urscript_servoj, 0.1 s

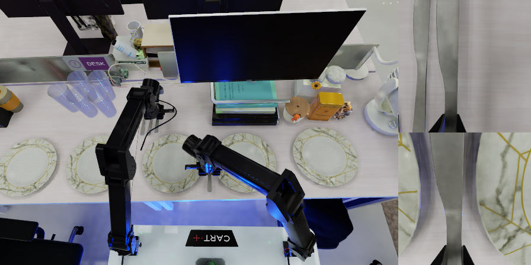R joints 51 121 101 -71 1 50, 255 7 52, -1 -2 -100, 0 -100 2, 11. L joints -9 135 122 -63 -2 -9, 509 233 53, 24 0 -97, 1 -100 0, 11. Camera 7 11 927, 43 4 -90, 0 -100 -4
servoj([0.8848, 2.1172, 1.7623, -1.2353, 0.0092, 0.8783]) # right
rq_move(223) # right
servoj([-0.1561, 2.3562, 2.1243, -1.1009, -0.0364, -0.1545]) # left
rq_move(224) # left

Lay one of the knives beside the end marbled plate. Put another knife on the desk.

servoj([0.8799, 2.1077, 1.7519, -1.2277, 0.0039, 0.8727]) # right
rq_move(255) # right
servoj([-0.1590, 2.3457, 2.1113, -1.0890, -0.0378, -0.1574]) # left
rq_move(255) # left
